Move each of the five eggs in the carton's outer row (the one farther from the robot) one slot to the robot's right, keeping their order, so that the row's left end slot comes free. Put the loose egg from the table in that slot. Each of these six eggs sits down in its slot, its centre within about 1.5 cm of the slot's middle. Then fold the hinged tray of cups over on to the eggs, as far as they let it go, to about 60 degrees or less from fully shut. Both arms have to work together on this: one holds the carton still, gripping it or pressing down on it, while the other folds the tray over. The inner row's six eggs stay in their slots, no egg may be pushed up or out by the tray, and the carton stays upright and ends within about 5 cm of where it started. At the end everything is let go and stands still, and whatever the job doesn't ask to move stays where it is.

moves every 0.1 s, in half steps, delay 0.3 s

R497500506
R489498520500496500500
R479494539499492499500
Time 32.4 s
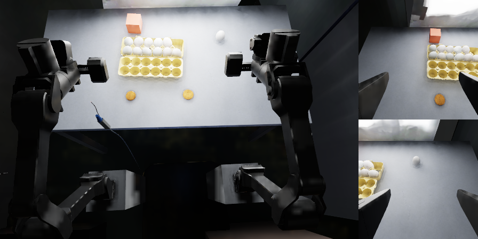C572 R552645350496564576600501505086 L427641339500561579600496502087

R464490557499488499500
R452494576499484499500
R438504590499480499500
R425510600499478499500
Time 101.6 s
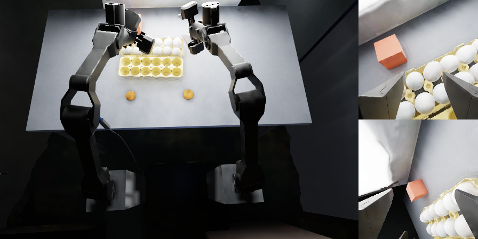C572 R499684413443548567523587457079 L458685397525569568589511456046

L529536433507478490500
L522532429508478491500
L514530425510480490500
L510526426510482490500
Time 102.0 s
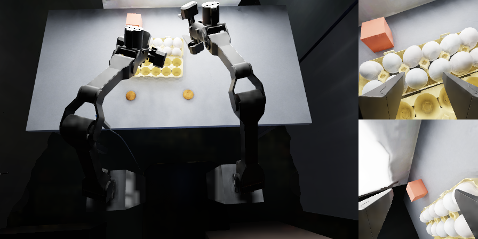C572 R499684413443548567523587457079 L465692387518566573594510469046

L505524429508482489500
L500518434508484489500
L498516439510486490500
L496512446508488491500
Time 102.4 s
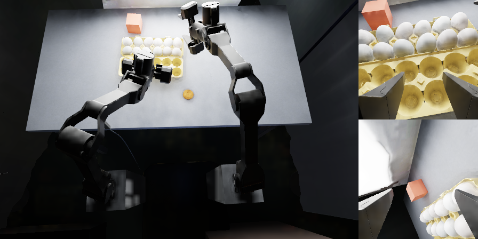C572 R499684413443548567523587457079 L469698370510560580599504484046

L495508456507490493500
L497506469503494494500
L498502482
L498500493
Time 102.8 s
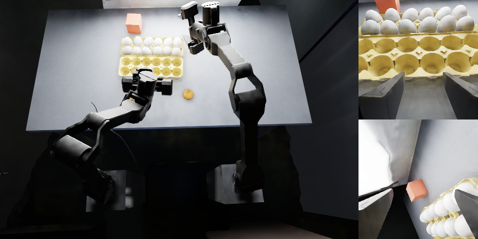C572 R499684413443548567523587457079 L469701360506555583600499493046

hold
hold
hold
hold
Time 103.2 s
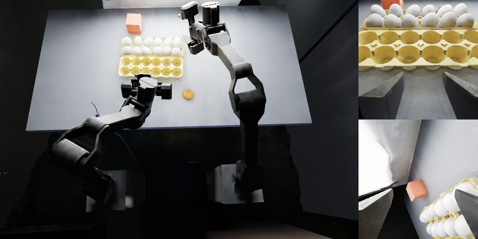C572 R499684413443548567523587457079 L468702355505554584600497496046

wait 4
R500510500 L500510503503500500495
R501518501 L500518503503500500495
R501524501 L500526503500500500492
R500526503 L500526503499500501492
R500514503 L499516501500500500492
R500512503 L500514503500500500492
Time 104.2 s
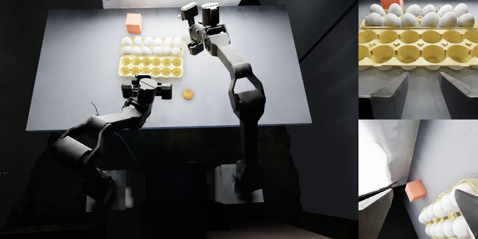C572 R499686413443548567523587457079 L468703356505552585600496496039

R501516501 L499518501499500501492
R499514501 L501516501500500500492
R500516500 L500516500500500500495
R499510501 L501516501500500500492
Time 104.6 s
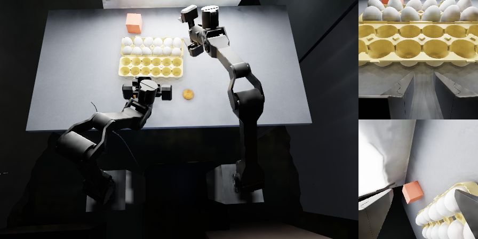C572 R499689413443548567523587457079 L468707356505552585600496496018

R500512500 L501516501
R500508500 L499512501499500501495
R501508501 L500506506500500500494
R497510500 L500502508
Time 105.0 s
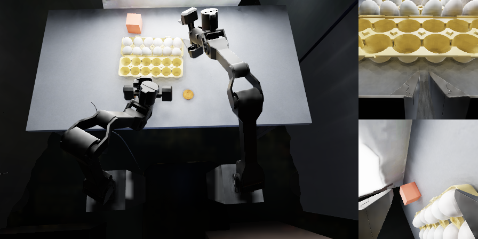C572 R499692413443548567523587457079 L468710357505552585600496496013

R500510500 L499502510500500500496
R499510499 L502500510500502500495
R500508500 L501504504
R503510500 L501502504
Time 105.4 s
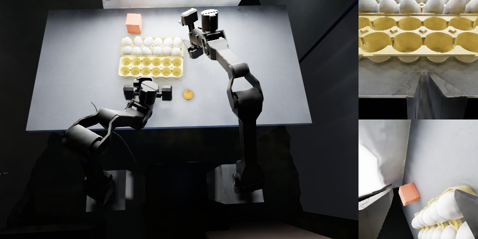C572 R499693413443547567523588458079 L468711358504552585600496497005

R500514497 L500502506
R499512499 L502500510
R499514499 L500502508
R500514500 L500502506
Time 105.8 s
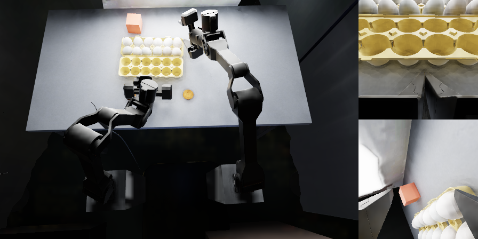C572 R499693413443547567523588458079 L468711359505552585600496496000

R499516499 L502502507
R501518499 L502502507
R501520499 L502500507
R500522497 L501502504
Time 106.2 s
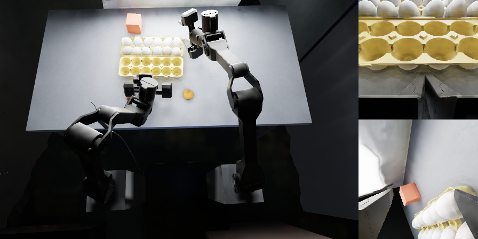C572 R499693414442546567523588459079 L468710361505552585600496496000

R500518497 L500502503
R500518497 L500504500
R500516497
R500516497
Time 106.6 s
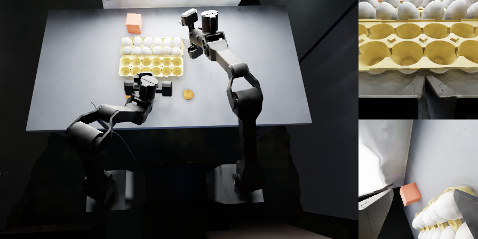C572 R499693414442545568522589460079 L468710362505552585600496496000

R500518497
R500518497
R503516497
R501518496
R501516496
R500518497
R500516497
R503516497
R501518496
R499518496
R500518497
R500516497
R500516497
R503518497
R501518496
R501518496
R499516496
R500518497
R500518497
R500516497
R500518497
R501518496 L499488501
R501516496 L500476500
R501518496 L501468501
R499520496 L500474500
R500518497 L500472503
R500516497 L501470504
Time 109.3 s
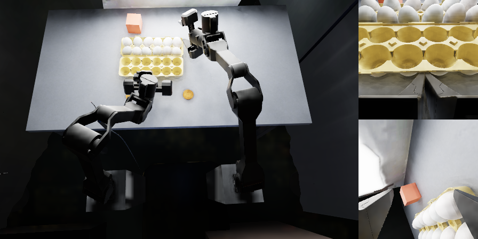C572 R499693414442545568522589460079 L468708362505553585600497496000

R500516497 L501468504
R501518496 L501478501
R501516496 L501480504
R503518497 L500476508
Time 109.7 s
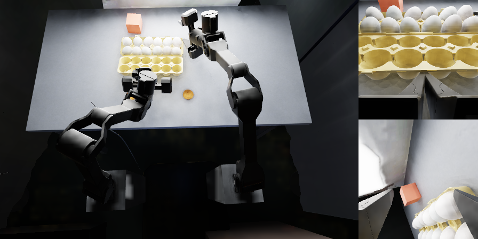C572 R499693414442545568522589460079 L468703363505553585600497496000

R500520497 L502470510
R500516497 L502472510
R500516497 L500476511
R501518496 L500476514
